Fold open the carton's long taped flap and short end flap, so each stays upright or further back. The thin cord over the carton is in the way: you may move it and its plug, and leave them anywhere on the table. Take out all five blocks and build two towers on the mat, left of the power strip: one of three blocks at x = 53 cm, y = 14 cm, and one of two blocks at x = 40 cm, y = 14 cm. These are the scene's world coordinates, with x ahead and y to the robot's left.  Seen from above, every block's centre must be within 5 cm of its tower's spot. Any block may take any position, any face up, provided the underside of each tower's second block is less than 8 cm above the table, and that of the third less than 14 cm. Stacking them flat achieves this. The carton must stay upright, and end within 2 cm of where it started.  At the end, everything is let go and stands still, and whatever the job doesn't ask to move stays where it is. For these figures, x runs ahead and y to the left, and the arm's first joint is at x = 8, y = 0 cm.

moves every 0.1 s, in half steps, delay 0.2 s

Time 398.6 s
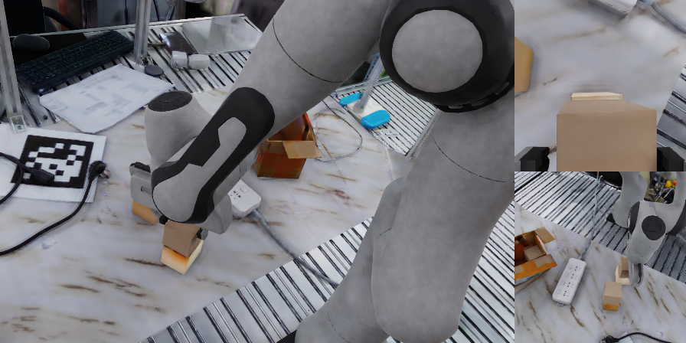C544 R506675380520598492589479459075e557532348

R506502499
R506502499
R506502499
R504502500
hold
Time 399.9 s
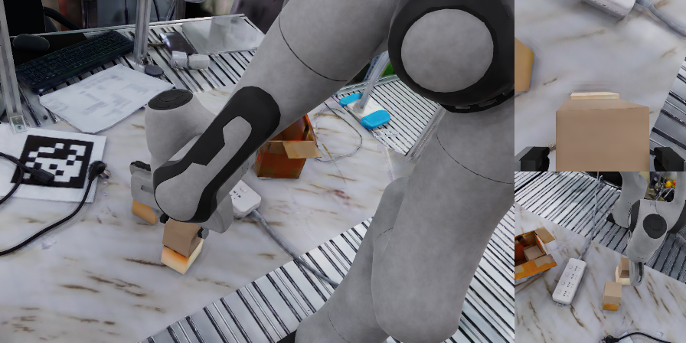C544 R506672380520598493589479460075e561530347

R533420538501462511500
R542434553498452514500
R545450565494446516500
R540464576492444517500
R532474584492444517500
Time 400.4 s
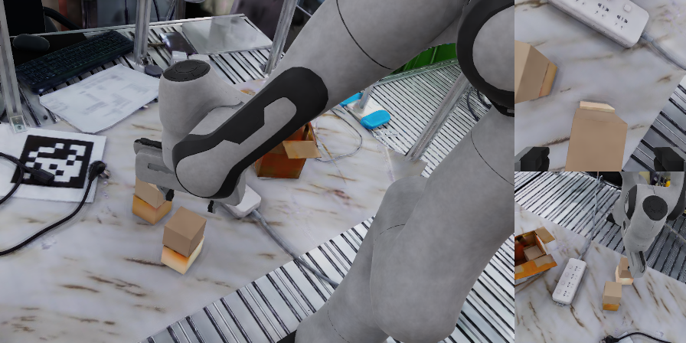C544 R509660386515599498596485476075e573528345

R524482590492444517500
R518488595493442519500
R510488599493444519500
R506488603493444519500
R503490607492446517500
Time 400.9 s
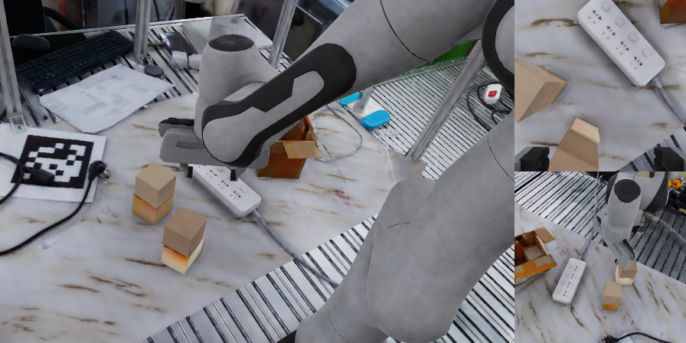C544 R517655403505600497599496515075e582527346

R501494612492446517500
R502500614493446514500
R503504617492446512500
R507506616492444510500
R508508617491444509500
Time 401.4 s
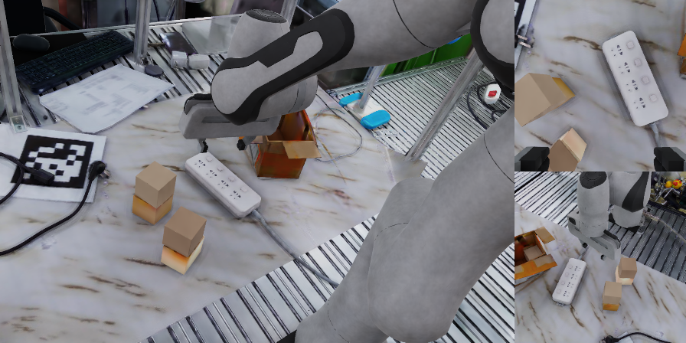C544 R520650419492599492587511547075e581528350

R513508613491444509500
R518510611491444509500
R524512604490444507500
R530514598488444508500
R537516591485444507500
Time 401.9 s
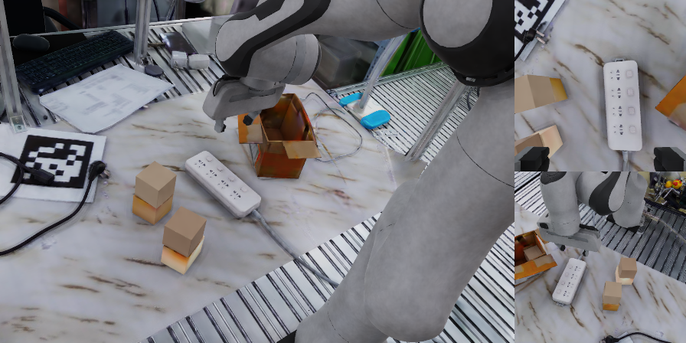C544 R524648434488598485568519571075e573529355

R542518586484444508500
R548522581484444508500
R550524576484444508500
R556526569481442507500
R561528565481442507500
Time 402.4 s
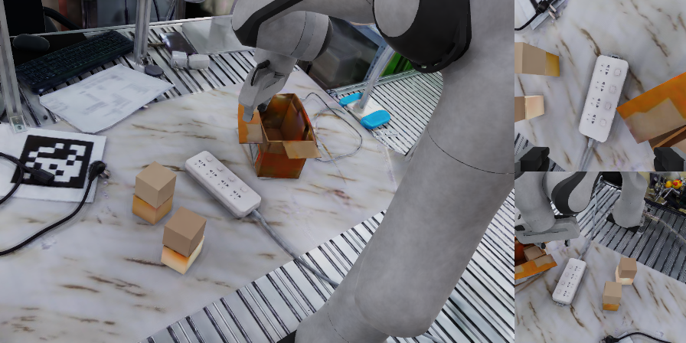C544 R536648446491596474540528588075e566533362

R563530561480442505500
R570532560481440502500
R572534560480440500500
R568536557480442500500
R547534549485454500500
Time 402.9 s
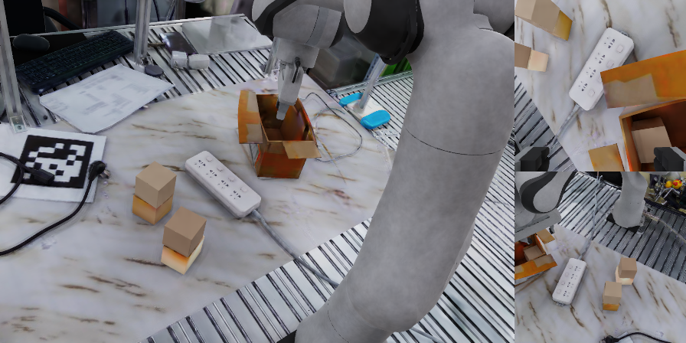C544 R553649454499592461505539592075e562538372

R530546541487466501500
R515552533491476500500
R508556527491480500500
R507554525493484499500
R505550526496486500500
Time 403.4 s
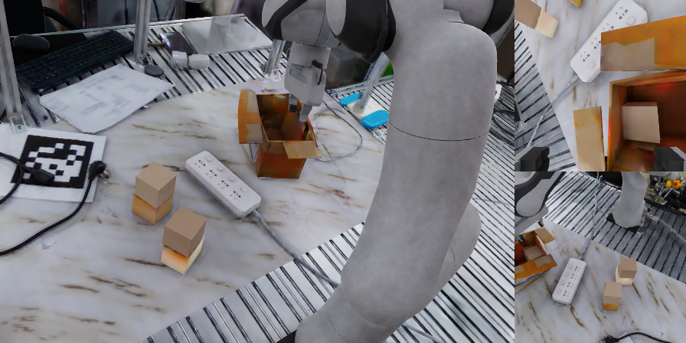C544 R563654458506590456489544589075e560542379

R504546527496486500500
R501542526498488501500
R499540527498488501500
R499540527498488501500
R500542529499488503500
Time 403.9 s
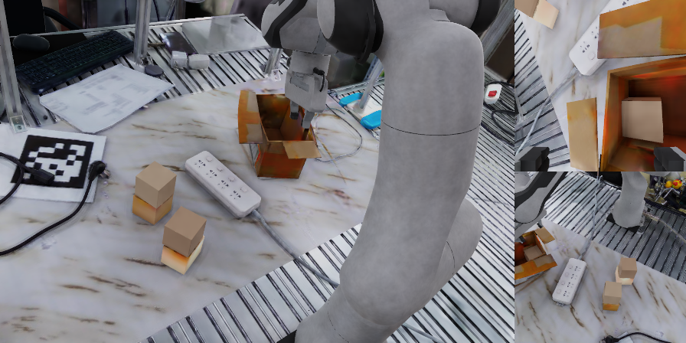C544 R565657458507589454487546588075e559545382

R497538528499488503500
R495534527499490503500
R490530527501490502500
R488528526501490502500
R487528524501490502500
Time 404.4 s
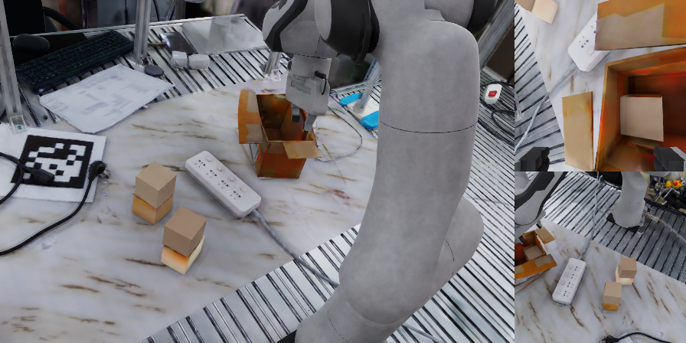C544 R567659459508588454486547587075e558546383

R489528523501490502500
R490526520498494501500
R493524514
R497516508
R497508503
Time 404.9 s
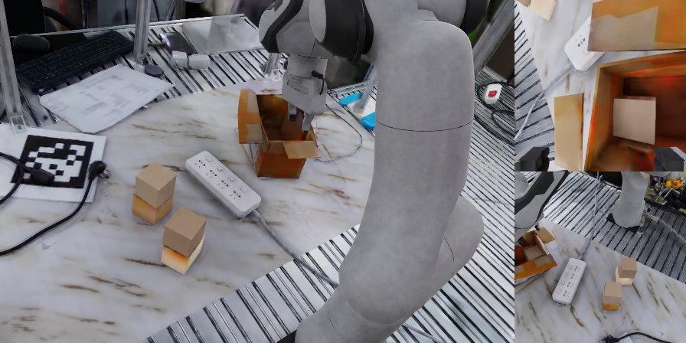C544 R566662461510589455482546587075e557548385

hold
R497490497
R497488495
R498488492
R498490490
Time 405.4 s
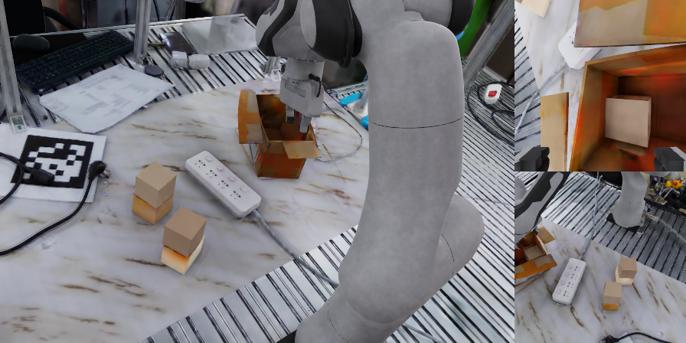C544 R566664463510589455482547587075e556550387

R498490492
R498490492
R499492494
R499494494
R501498493
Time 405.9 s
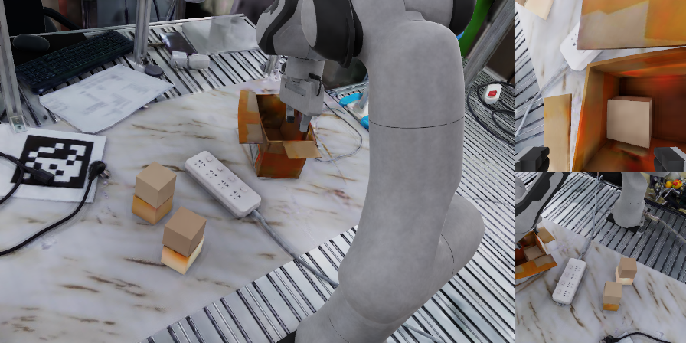C544 R565663462509588454482547586075e556550387

R501500493
R503504492
R502504495
R501502497
hold
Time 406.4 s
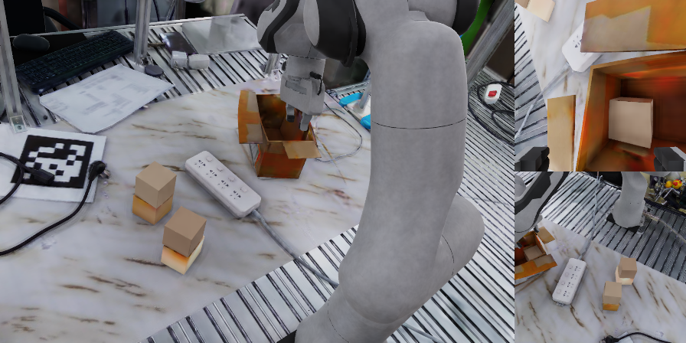C544 R565663462509588454482547586075e556549386

hold
hold
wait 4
R501508502502498499460
R501514502502500499460
R498518501501500497460
